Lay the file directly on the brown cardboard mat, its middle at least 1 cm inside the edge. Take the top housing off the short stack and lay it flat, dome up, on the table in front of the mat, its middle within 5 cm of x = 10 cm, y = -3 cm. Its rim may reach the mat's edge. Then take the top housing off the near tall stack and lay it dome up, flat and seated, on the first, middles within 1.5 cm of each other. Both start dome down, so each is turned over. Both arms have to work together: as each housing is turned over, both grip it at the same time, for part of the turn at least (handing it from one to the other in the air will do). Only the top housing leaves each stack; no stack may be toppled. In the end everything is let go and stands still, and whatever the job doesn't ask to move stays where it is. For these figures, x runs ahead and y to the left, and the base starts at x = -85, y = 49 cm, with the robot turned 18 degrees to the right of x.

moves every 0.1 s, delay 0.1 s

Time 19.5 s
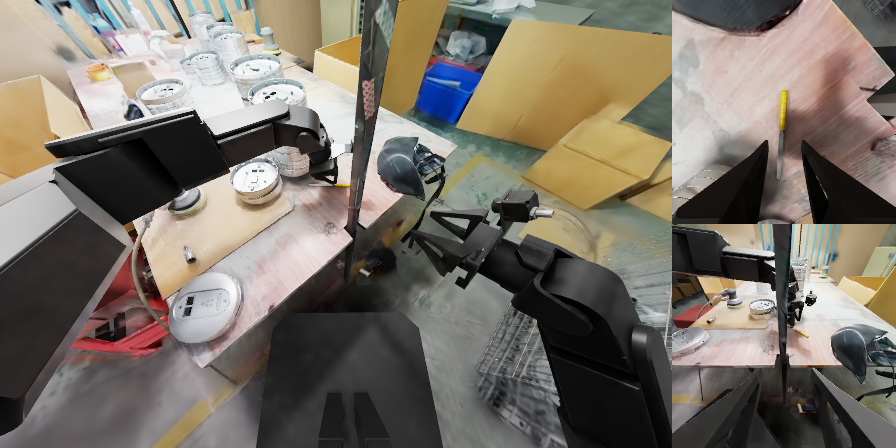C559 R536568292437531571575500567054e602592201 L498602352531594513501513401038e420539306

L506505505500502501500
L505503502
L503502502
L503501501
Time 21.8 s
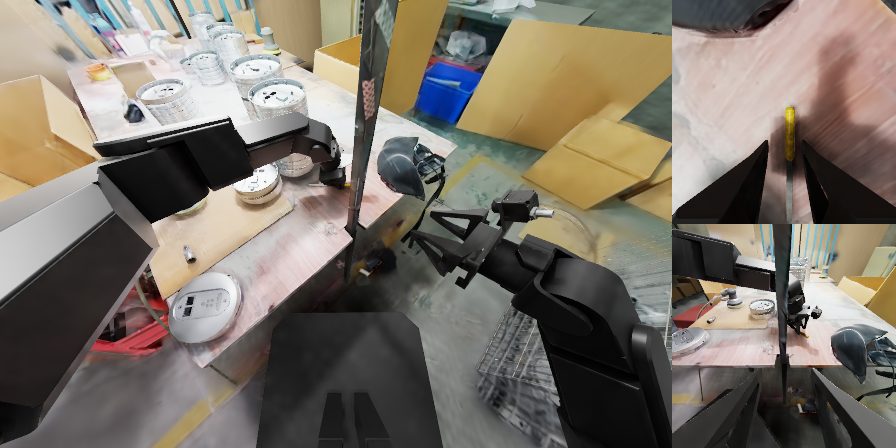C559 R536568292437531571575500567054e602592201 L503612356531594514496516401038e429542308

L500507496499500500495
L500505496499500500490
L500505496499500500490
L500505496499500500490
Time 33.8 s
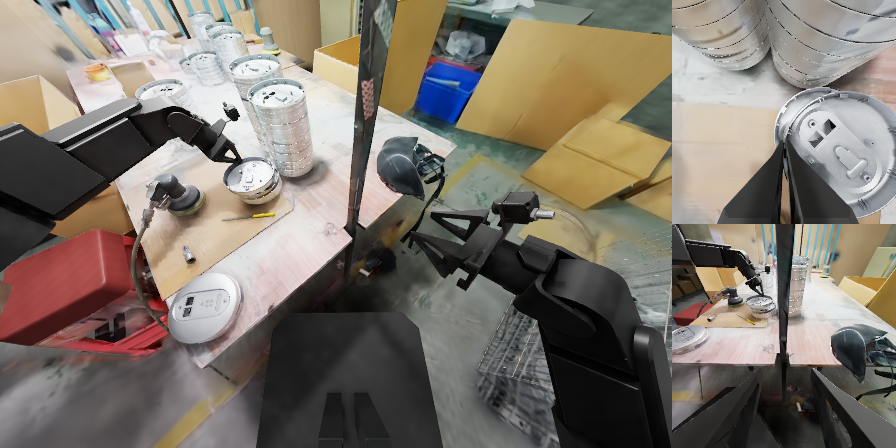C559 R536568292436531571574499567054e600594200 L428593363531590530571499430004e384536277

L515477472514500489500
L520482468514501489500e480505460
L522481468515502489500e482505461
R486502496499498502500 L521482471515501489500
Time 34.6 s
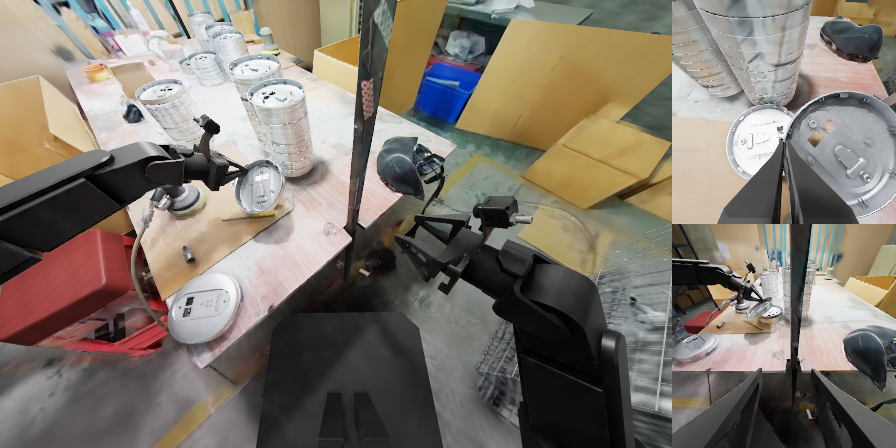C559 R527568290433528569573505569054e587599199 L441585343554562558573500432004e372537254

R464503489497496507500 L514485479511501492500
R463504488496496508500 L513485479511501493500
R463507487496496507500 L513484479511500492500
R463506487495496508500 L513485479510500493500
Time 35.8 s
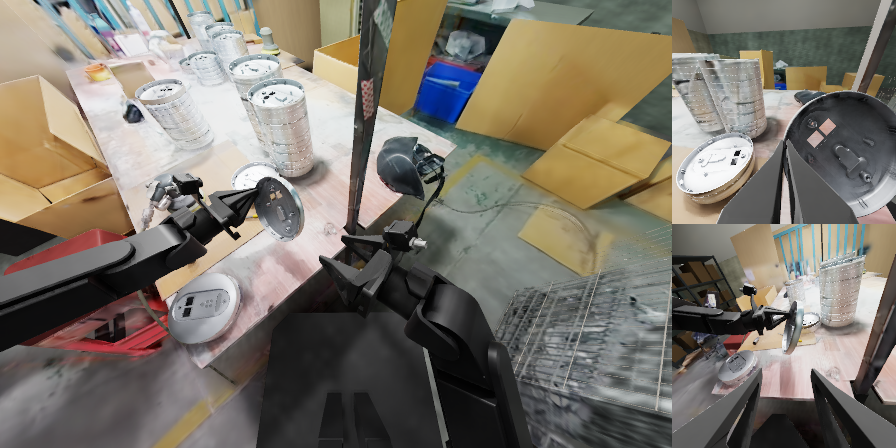C559 R497570282422517560562526574054e563602193 L456577318564507577577502436004e370541240

R498499498 L514491488505502494500e503514494
L512489492505501493500
R499498499e510502507 L508485495508500494500
R499499500e511502507 L510487493506500495500
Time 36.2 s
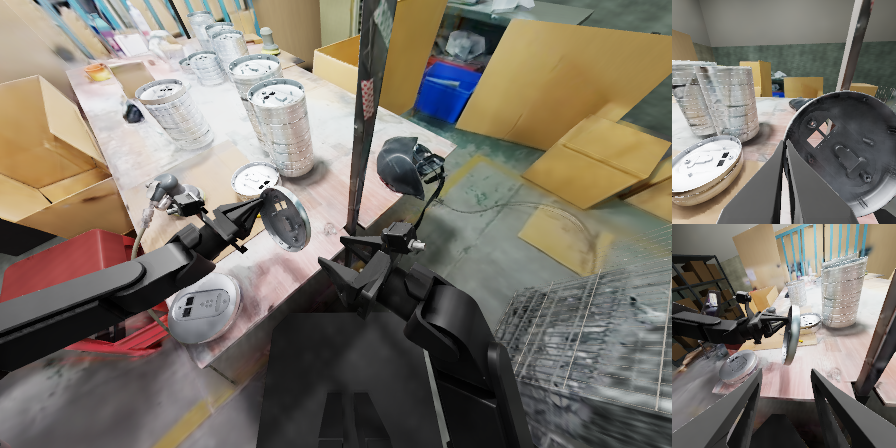C559 R496570282422517560562526574054e563603193 L460577313564498576577501436004e370545237

L510491492505500495500
L510489493505501495500
L509491493504501495500
L508490494505501496500
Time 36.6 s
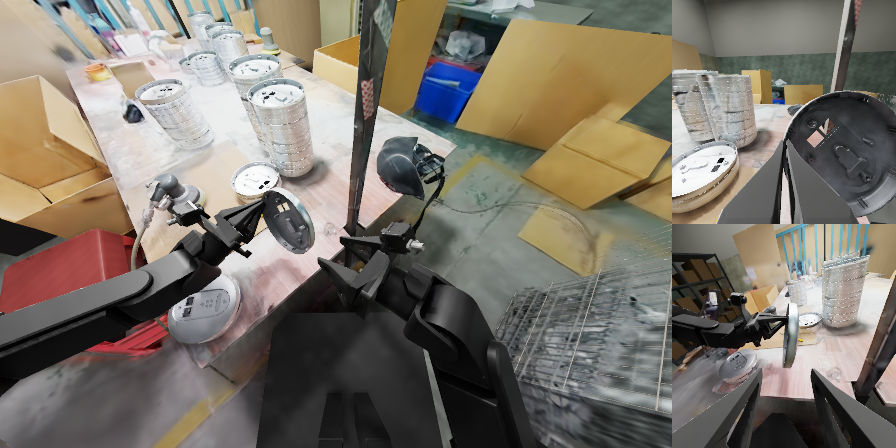C559 R496570282421517559562525575054e566603194 L462575310563491577577501436004e371548236

L508491494504501496500
Re507501504 L507492496503500496500
Re507501504 L506492498502501498500
L505492499502501498500
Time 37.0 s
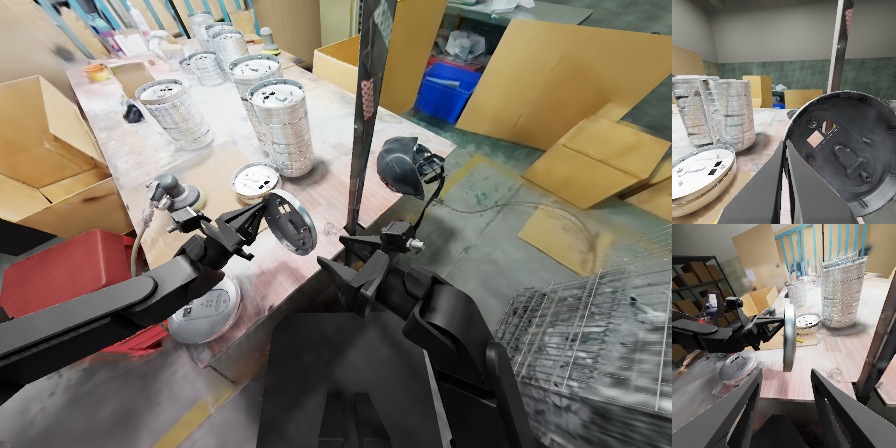C559 R496570282421517559562525574054e566603195 L463575308563487577578501437004e372549236

L504491500502501498500
L504491500502501498500
L504491500
L503494500
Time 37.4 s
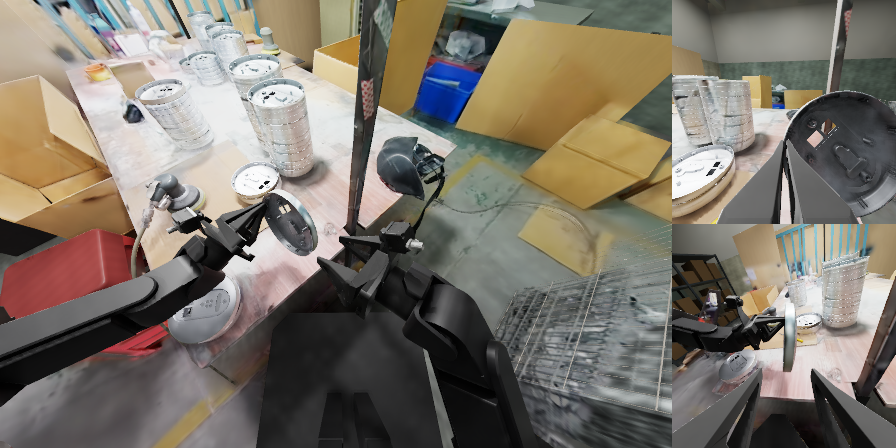C559 R496570282421517559562525575054e567603195 L463574308563487577577500437004e372550236

L502496500
hold
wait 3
R494502506
R488504510
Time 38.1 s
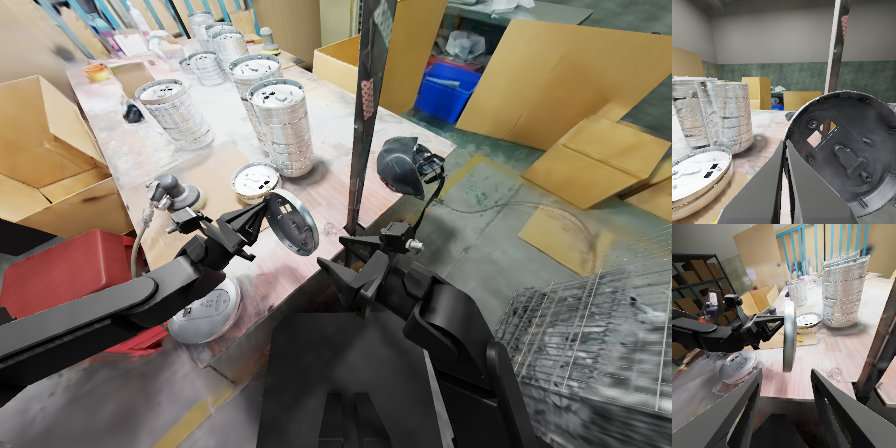C559 R496570282421517559562524575054e567603196 L464573308563486576577500436004e372550236

R486504513499500501500
R490504509
R491503508e498503511
R491503507e501504513
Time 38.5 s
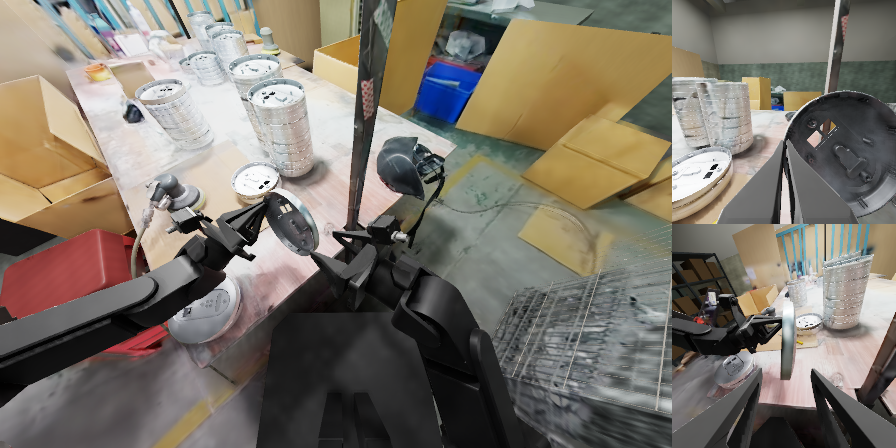C559 R493571285421517560562525575054e565605200 L464573308563486576577500436004e372550236

R490503506
R493504506
R493504506
R493503507
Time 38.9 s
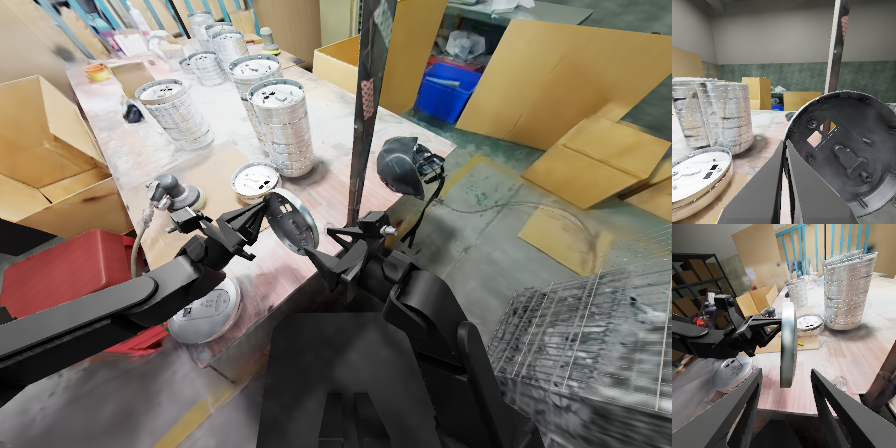C559 R490572287421517559562525575054e564606203 L464573308563486576577500436004e372550236

R492503507e501503512
R494501505e501502510
R495501501
R498503501499501500492
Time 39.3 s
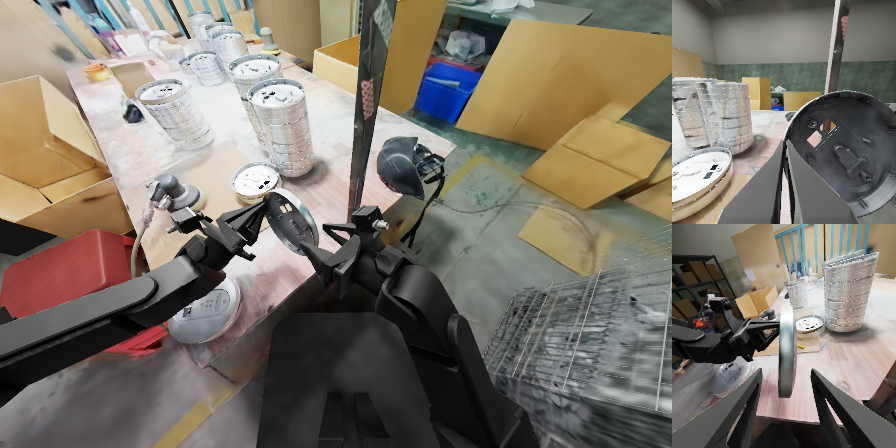C559 R488572289421516560562525575054e564606206 L464573308563486576577500436004e372550236

R498503501499501500492
R498503500498500501485
R498503499498500501485
R499503500499500501485
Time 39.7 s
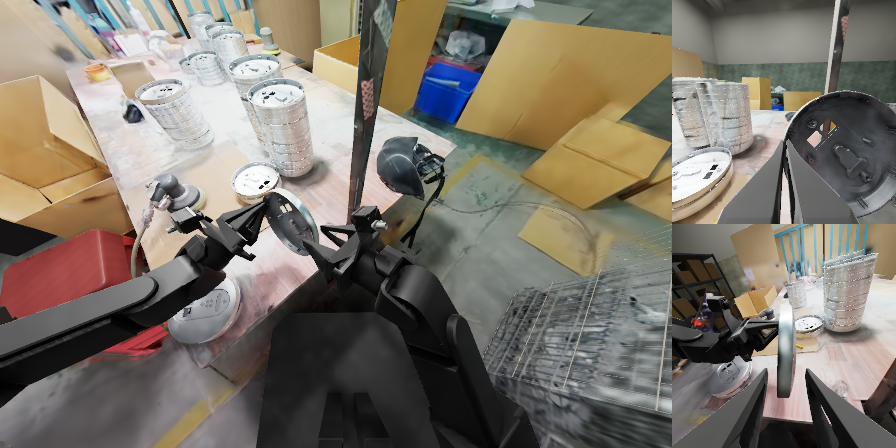C559 R488572289422517560562524574038e564606206 L464573308563486576577500436004e372550236

R500501500499500500485
R500501500499500500485
R500499500500500501487
R500500500500500500489
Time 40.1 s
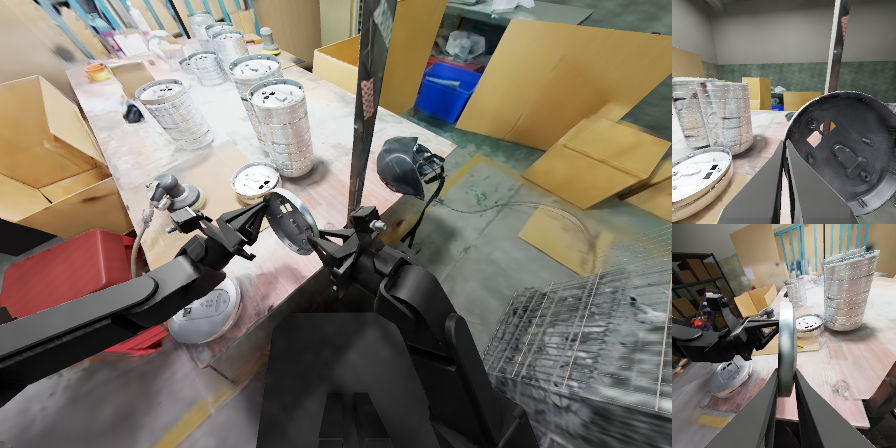C559 R488573289422517560562525574018e564606206 L464573308563485576577500436004e372550236

R500500500500500500493
R500500500500500500493
R501500500500500500493
hold
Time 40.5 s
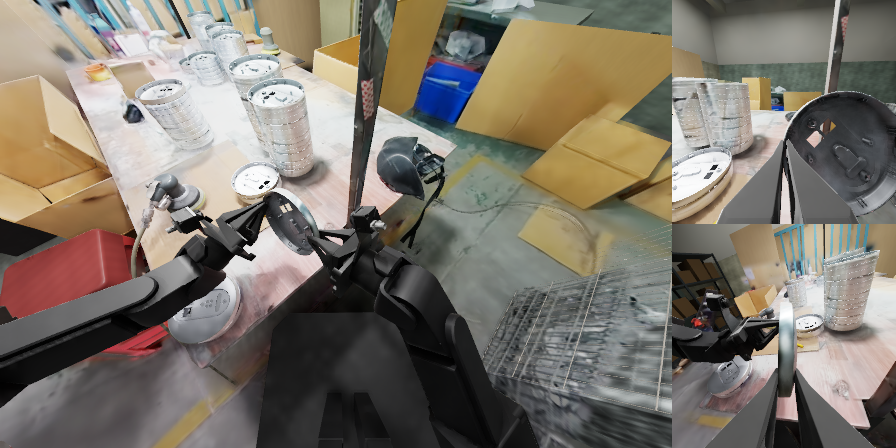C559 R488573289422517560562525574017e564606206 L464573308563485576577500436004e372550236

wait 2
L500501500500500500520
L500501500500500500520
L500501500500500501514
hold
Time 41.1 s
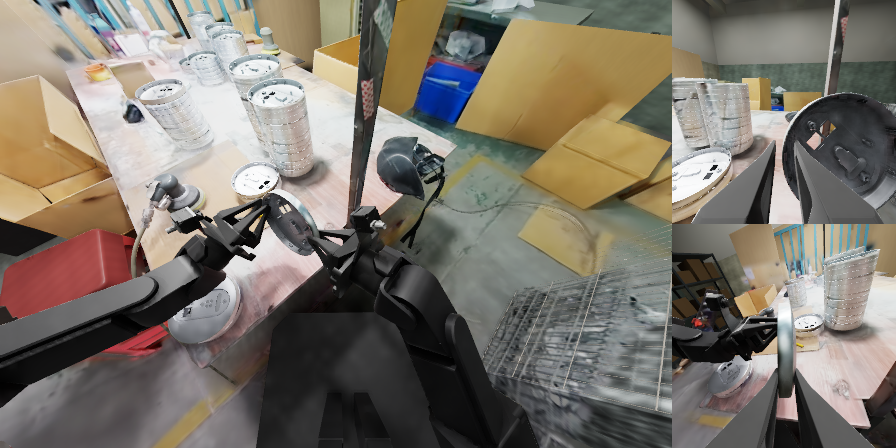C559 R488573289422517560562525574017e564606206 L464573308563485576577500436022e372550236

hold
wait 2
L490497489
L481493478
L480496476
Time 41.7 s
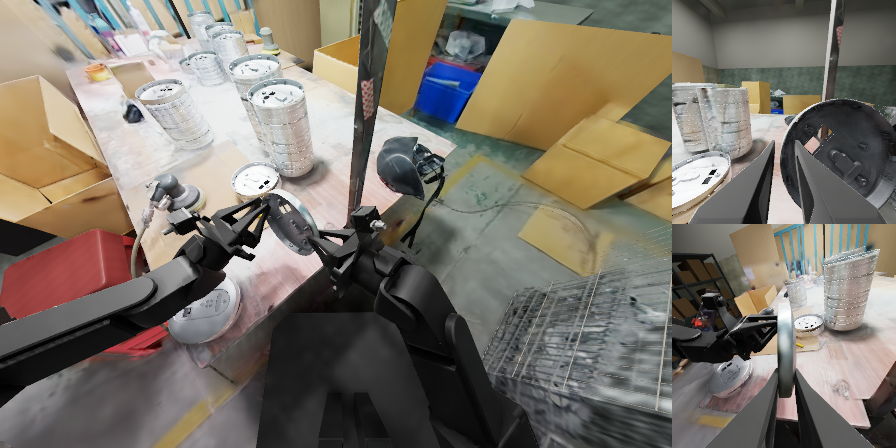C559 R488573289422517560562525574017e564606207 L463571306563482575576500436023e372548235

R499503501505500496490 L476491492497499503500
R497506501509499492490e515501512 L474481505497499501500
R497507501508499491490e516501514 L475479507499499503500
R495509500511497489490 L480482516496497506500
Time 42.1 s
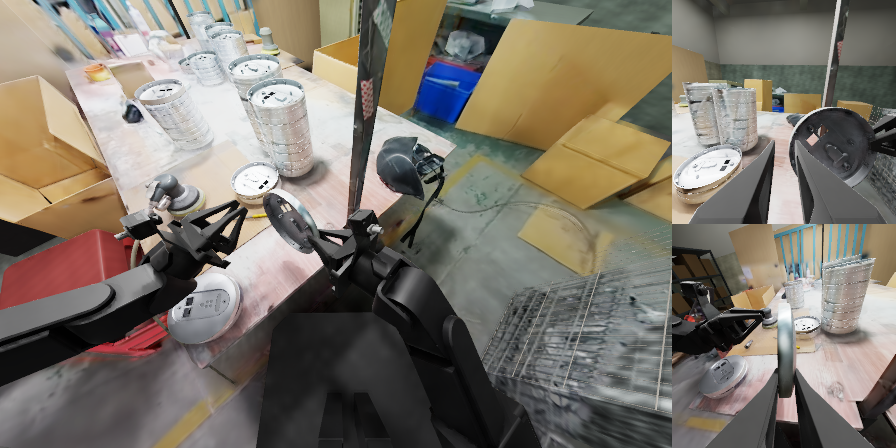C559 R488574289423517561564517575017e566606207 L454567303562486577578498437023e367534233

R496506503515498488490 L485483524491496505500
R496505502509498491490 L490483518497498504500
R497506502508498492490 L493486520496497505500
R496505503513498490490 L496493528489495506500
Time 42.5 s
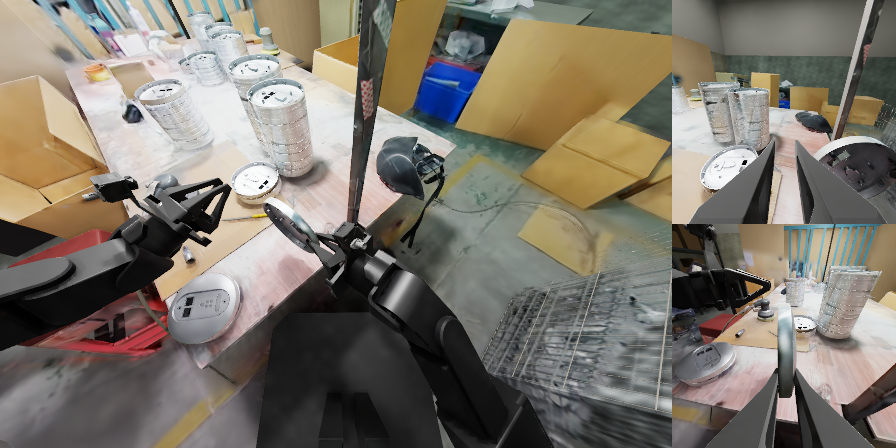C559 R487576290424519563563498577017e570606211 L449562311559497581581496441023e366525233

R497506503509499491490 L497486524495496503500
R496506502508498491490 L500486525495496502500
R496505502512498489490 L500494531488494504500
R497505503510498492490 L501486528495495501500
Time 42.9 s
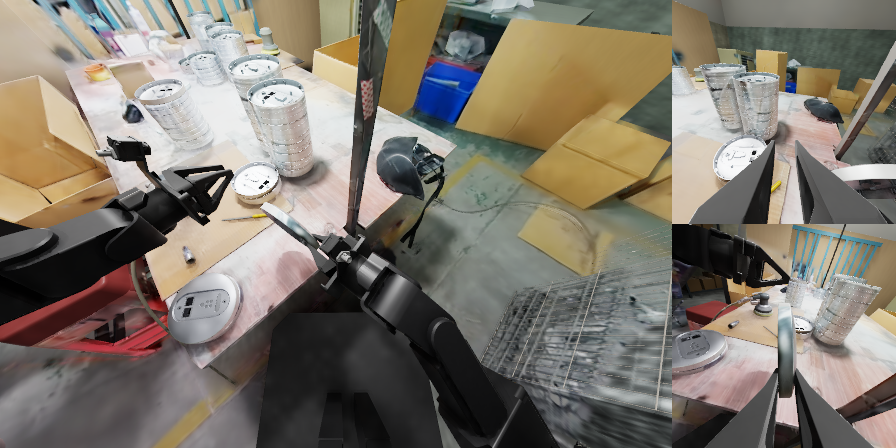C559 R486579290426520564561479577017e573606213 L448561320554515583584494447023e366527235

R497506502510499492490 L499488528494495502500
R496507503513499489490 L496496533488493505500
R495505502509498491490 L498489531494495502500e508525520
R497505503509498491490 L498492530492495502500e510522523
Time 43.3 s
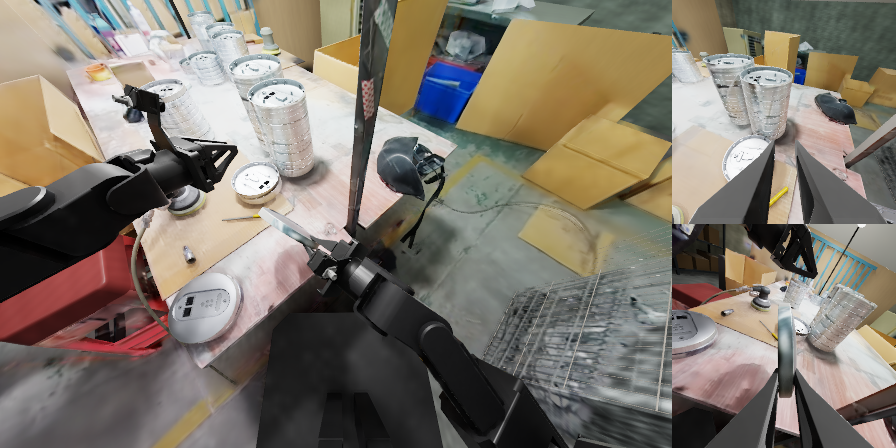C559 R485581290427519566556462573017e575606216 L449556332547528584588493453023e369535242

R497506503512498489490 L494497534488492504500
R497506502510498491490 L497490532494494502500
R496506503510499491490 L498495530492495503500
R497506503512499489490 L494501533486493506500
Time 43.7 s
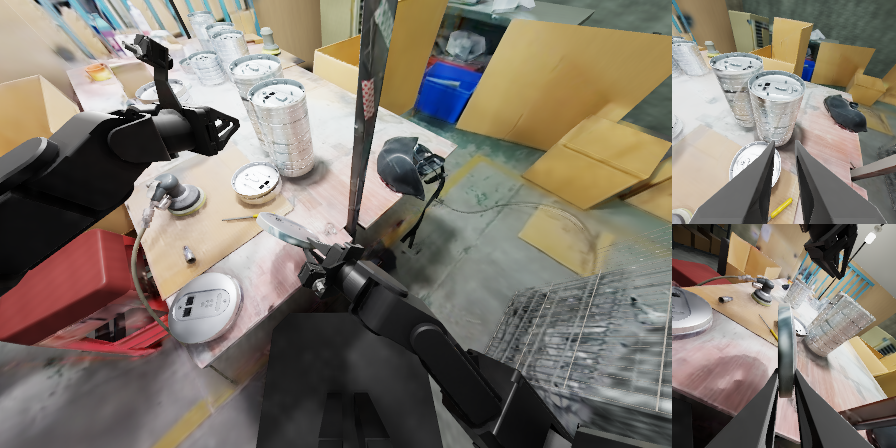C559 R484583291429519568549445568017e577606219 L449553342540541582591492460023e373542253

R497505502509498492490 L498495531492494503500
R498505503510498491490 L497494532492494503500
R497506504513499489490 L494502533486492505500
R496505503510498492490 L497497532491494503500
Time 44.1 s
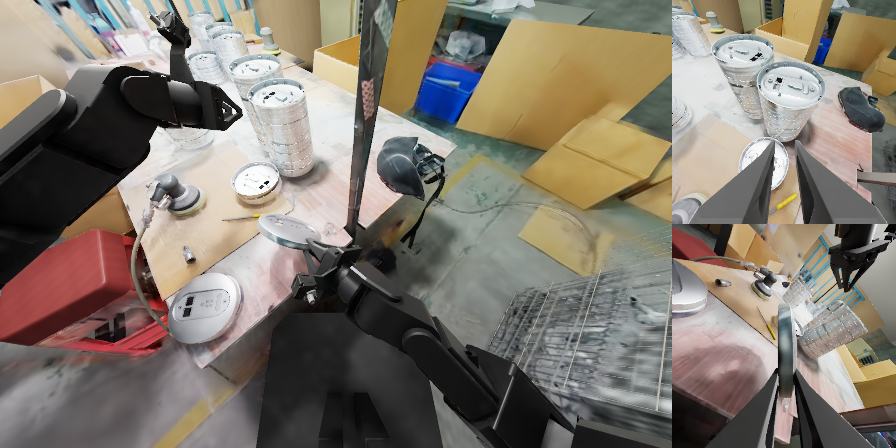C559 R483586291431519569541430559017e579606222 L448552353530557577595493469023e378541265

R496506502509498492490 L498494532491494503500
R498507503512499489490 L493501534486492505500
R497506503510499491490 L498499531490494503500
R497505503510499491490 L495496532491493504500
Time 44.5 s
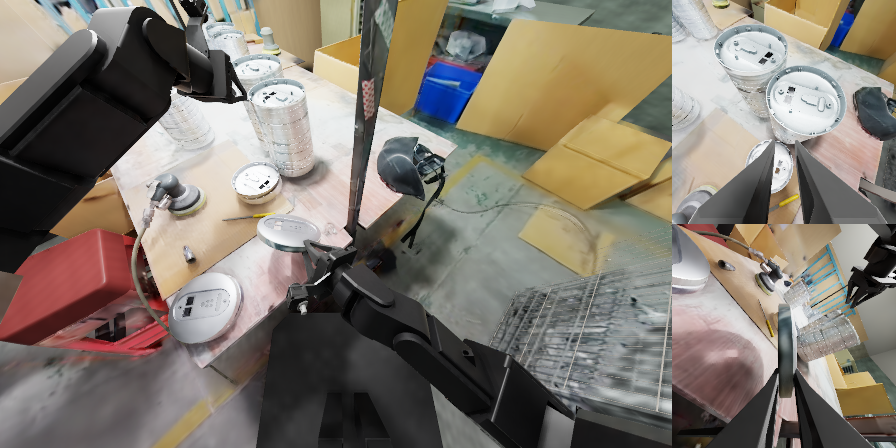C559 R482588292432518571531419550017e581605226 L449549365521568570597494476023e386537279

R497506504513499489490 L491500534487492505500
R497505503510498491490 L496499531490493503500
R498505503508498492490 L495497528491493503500
R499504503509499492490 L493503523489494504500
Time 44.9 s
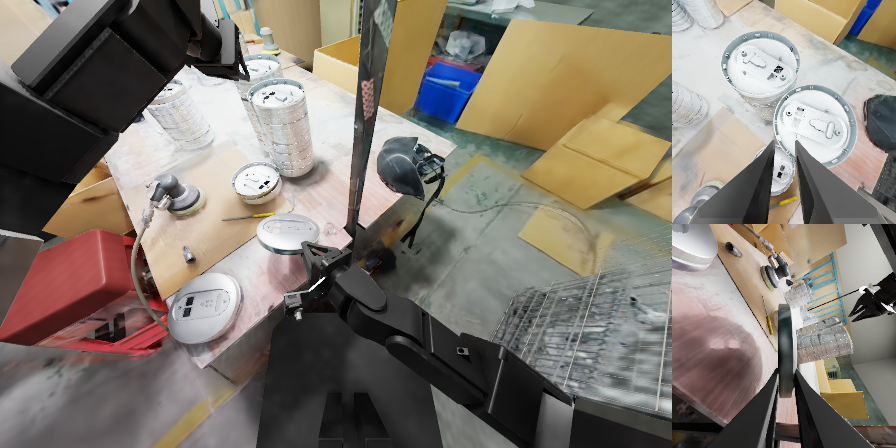C559 R481590292433517572520410539017e582605230 L448547375512578562599497484023e394530290

R499505503509499493490 L494501525491494504500
R499504503508499494490 L494499521493495503500e515476515
R499503503505500496490 L494503513495496502500e507479508
R499504504508500493490 L492503506498497502500
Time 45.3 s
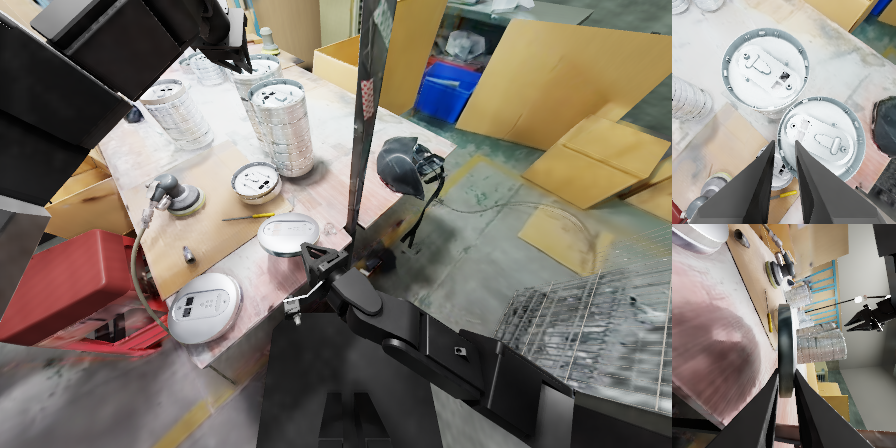C559 R480592292433516573512406531017e583604233 L448546383506585553599500489023e400523296

R499506504512499490490 L495505501
R498507503510498491490 L496506500
R500507504508499493490 L496505500e498490499
R500506503508499493490 L496505500e498487499
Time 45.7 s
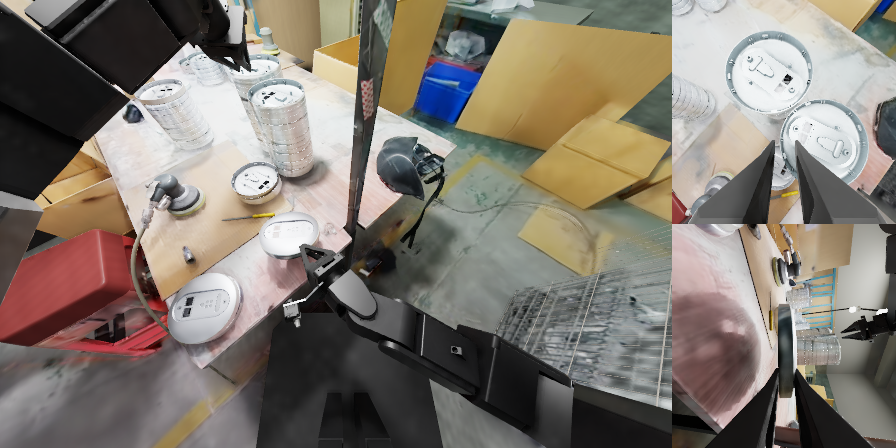C559 R480594292434514574502402520017e584604236 L448546384505585553599500490023e401520297

R501507503509500493490 L492500501
R501507504509500493490 L495500501
R500506503506499494490 L495500501
R500502503504499497490 L496501500
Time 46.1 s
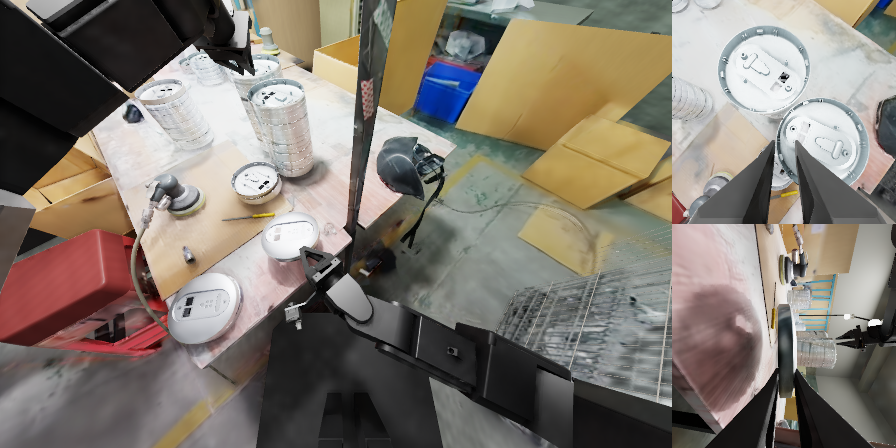C559 R480597292434513574494401512017e585603238 L449547384504585552599502489023e401518297

R501498504 L496501500e498491498
R501499503 L497499500e498491498
R501499504 L497499500
R501499504 L500502499
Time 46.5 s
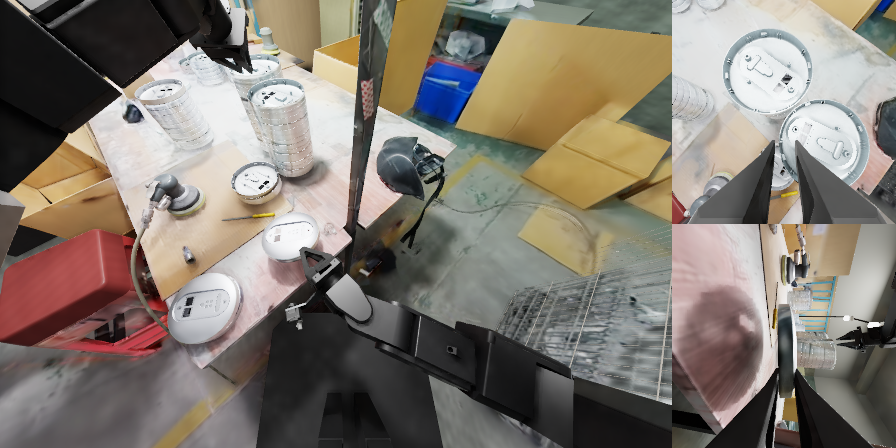C559 R479598292434512574493401510017e586603238 L448546384505585552599501490023e401516297

R501499503 L501503499
hold
hold
hold
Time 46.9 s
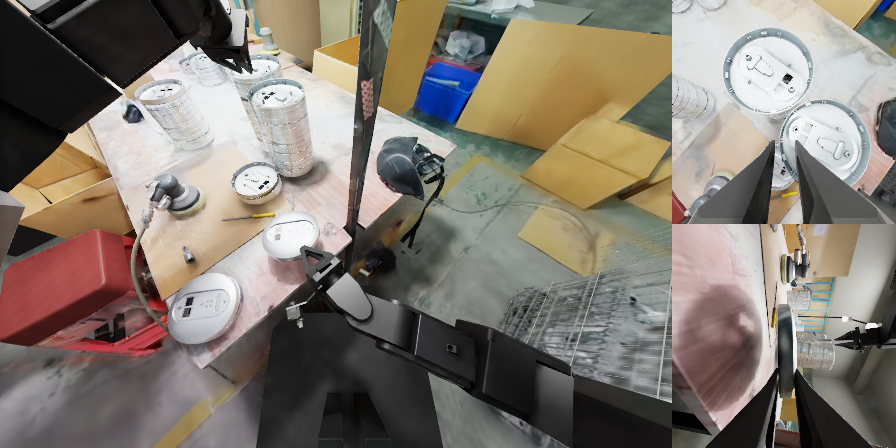C559 R480598293434512574492401509017e586602239 L447547384504585552599501490023e401516297

hold
hold
hold
R500510500500501500507 L498510501
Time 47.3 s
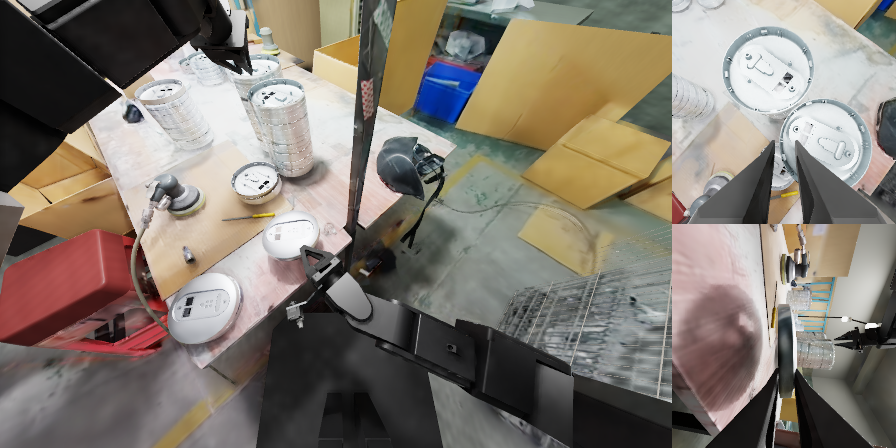C559 R480597293434512574492401508017e586602239 L447547384504585552600501490023e401516297

R500520500 L496520502500499499500
R501532499 L496524500
R501536497497500498500 L498527498
R501525496497500498500 L499518499
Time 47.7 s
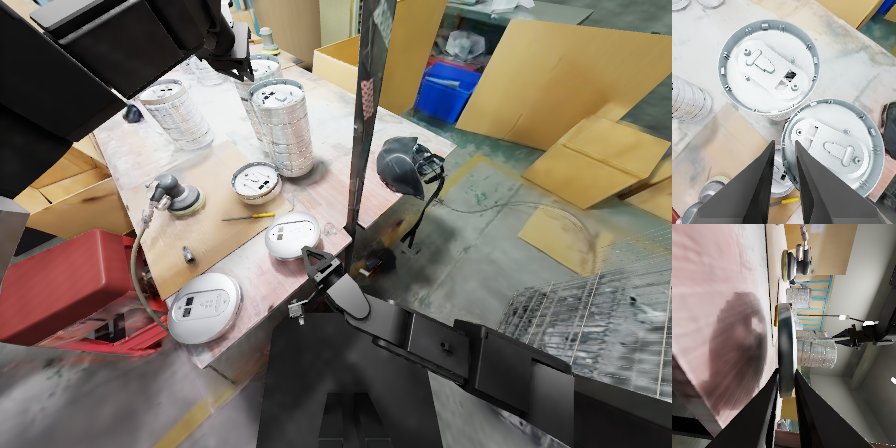C559 R480603295435509575494400506017e586602239 L447552385504584553600501491023e400518297

R500514495498500498500 L499512499
R499508495492500494514 L499510499
R498506496486500489500 L499509499
R496489498487500493505 L500509499
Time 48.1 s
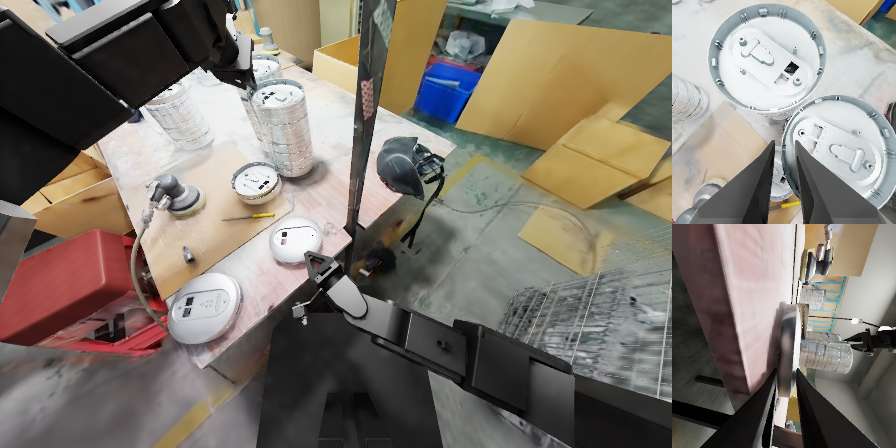C559 R480610294436521574484402514024e586602240 L446556385505585553600500491023e400520296

R496487500489500494500 L500508500
R496488501491501495507 L500507499500500500495
R496488501492501496507 L500505499500500500495
R504486491495500499505 L500504499499500500493
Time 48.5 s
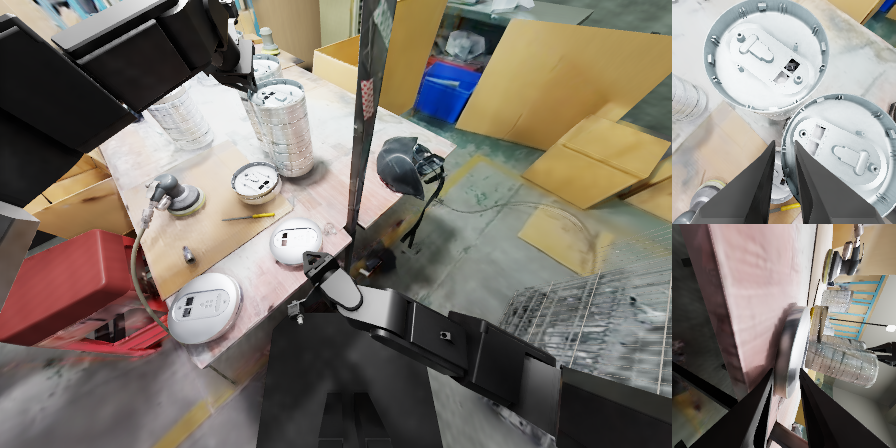C559 R480610293440541569470409529030e582603242 L446557385505584553600500491020e400521296

R513483482 L500503500499500500493
R516480477497501506500 L501503500500500500493
R517483475494501507500 L501502500500500500495
R513482479492502509522 L501503499499501499495e500496500
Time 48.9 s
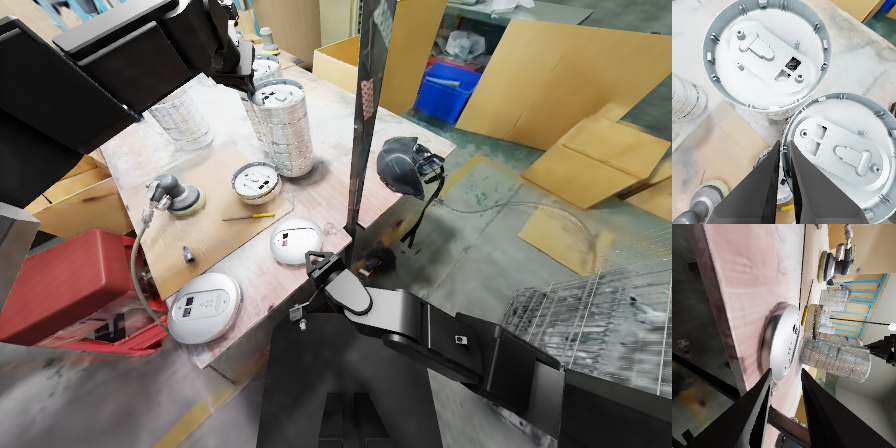C559 R484603289440542568472409531033e583603240 L446558384505585553600500491010e400521296

R512480486491504511522 L501501500500501500495e500495500
R510483491489505513512 L497501500500500502495
R507486492487505514500 L498500500500500500495
R506486495487505515500 L500499500500500499495
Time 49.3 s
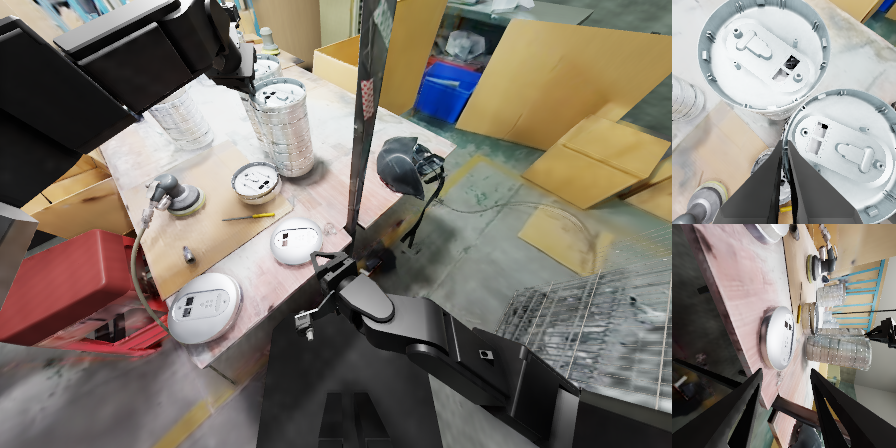C559 R488598285437542565486411544053e585604232 L447558385505584553600500491007e400521296

R505485496487505515500 L499499500500499500506
R504485496487506515500 L502486494501500500500
R503485497488506515500 L505474488
R503491496491504510500 L506473490
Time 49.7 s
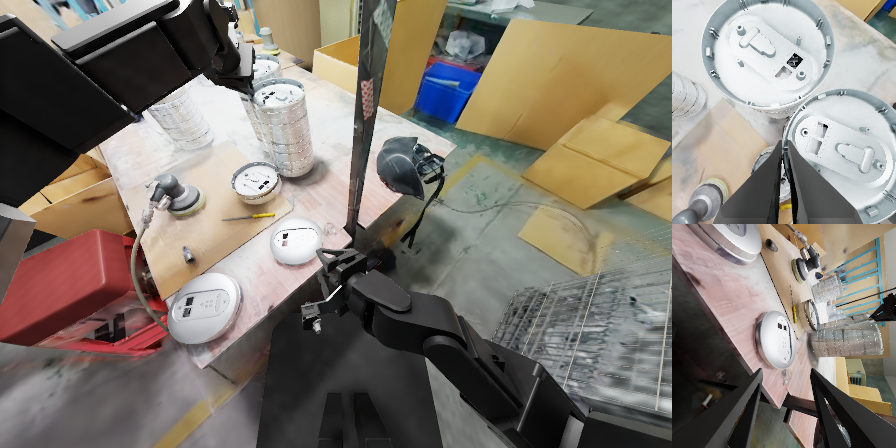C559 R489593284432540562505419559053e584604224 L446558383504586552600501492007e399520296

R503490497491504511500 L512475487507504497500
R503487496488504514500 L514481479510505495500
R505487496486506515500 L513489470513507494500
R505486496487506515500 L514500466514508494500
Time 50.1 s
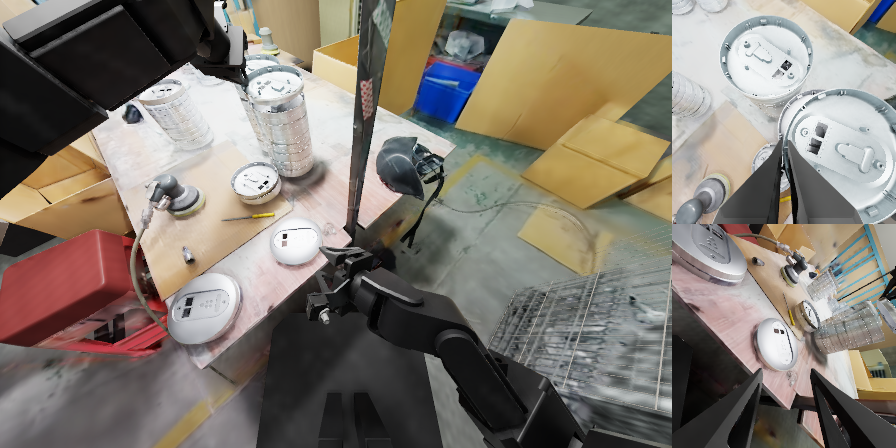C559 R490590284429538559520430569053e581605218 L447550377507580560599499490007e394519291

R505486496487506515500 L516508462514509493500
R505487496487506515500 L517507461516510492500
R504491497492504510500e496499487 L513502473510507495500
R503492496492504510500e497499487 L511503473509506495500
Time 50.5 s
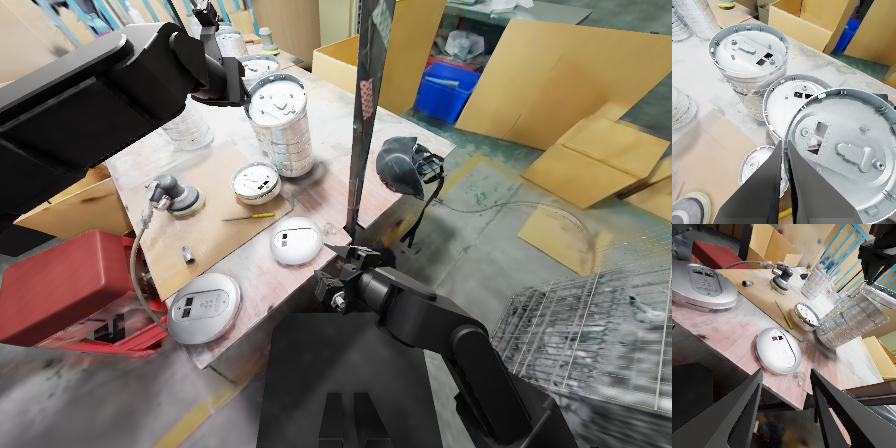C559 R491585284426534558536448577053e577605211 L450555365519567572598494480007e385529280

R503489494489503513500 L514500473515507493500
R504494495492503508500 L509504474509506495500
R505493497492504509500 L509509472508506496500
R503488497489505513500 L512499472516507493500
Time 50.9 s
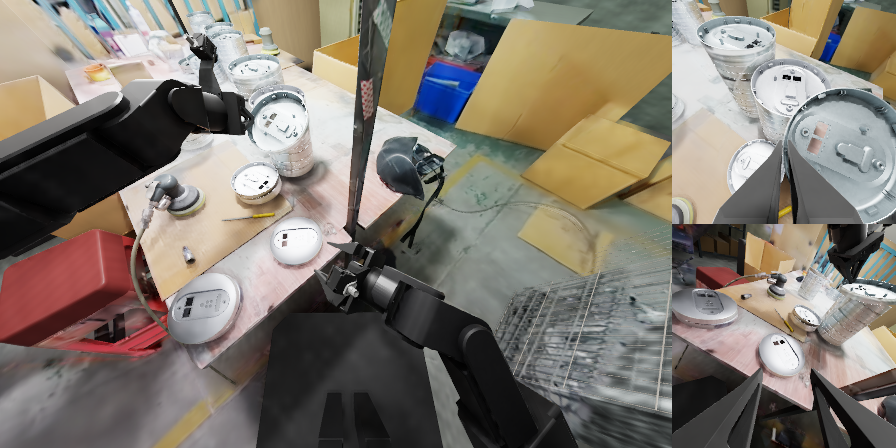C559 R492582283423531557544462581053e577605208 L452558356528554579596491473007e380535271

R503492496492504509500 L508502475509505495500e491515477
R503491496492503510500 L508510473507505496500e493515477
R505488496489504513500 L512499473516507493500
R504492497492504509500 L508500476510505496500
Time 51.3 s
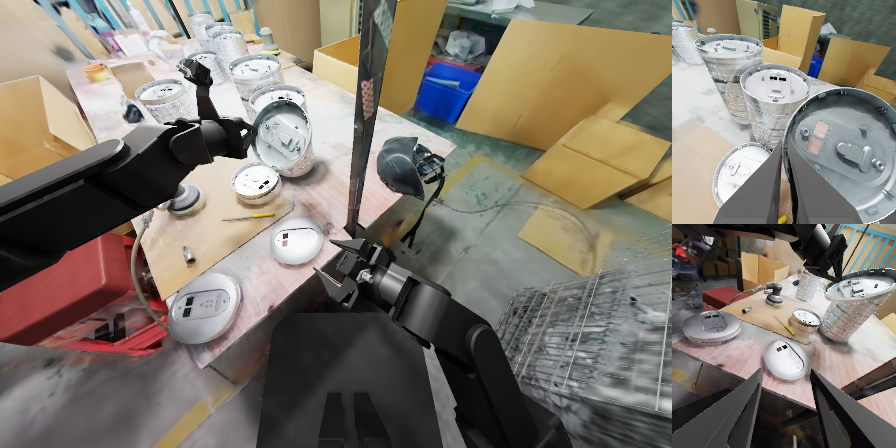C559 R493579283422527556552479583053e574605205 L455560347537537585593489464007e377540262

R503491495492504510500 L505508474507504497500
R504489496488505513500 L510499473516507493500
R504491496492504509500 L508505475508506496500
R504491496492503509500 L505511475507504496500
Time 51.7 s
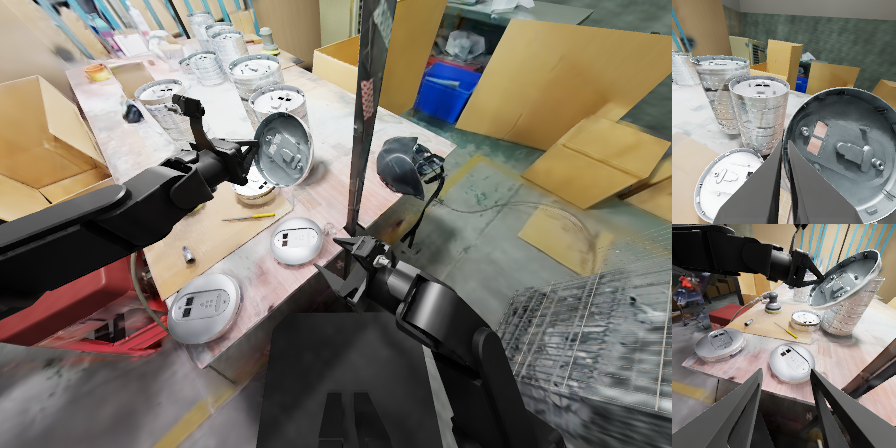C559 R494576282421523557558496582053e570604201 L458564337546522586589490456007e374542254

R505489497489504513500 L509500473516506493500
R504491496493504510500 L506509476507504496500
R504491495492504510500e495496487 L506511476506504496500
R506489496488505513500e494496488 L510503471515507494500
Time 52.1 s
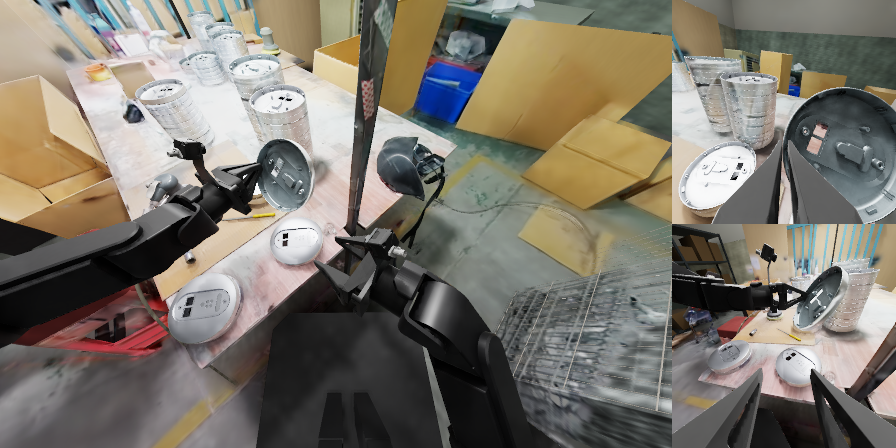C559 R495573283421520558561513578053e567604198 L459567328551506586586491449007e372543248

R502490494493502509500 L505508479507504496500e500509488
R500495494498500503500 L503514482504503497500e501511489
R500497496 L504503482511503495500
R500497496 L505507482509503495500
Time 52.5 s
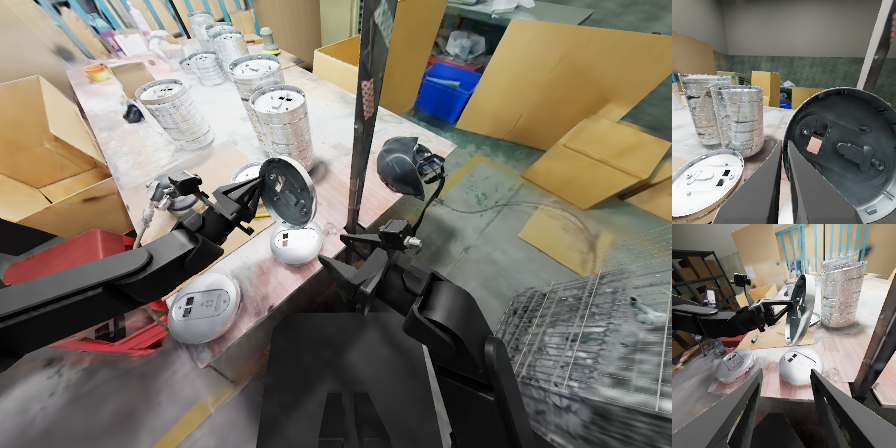C559 R496571283422518560562523575053e567603196 L462568318557490581581495442007e372545244

R500496496 L503506490505502497500
R500497496 L503506492503502497500
R500497496e505499498 L504502491506502497500
R500499497e506499500 L505505490504502497500
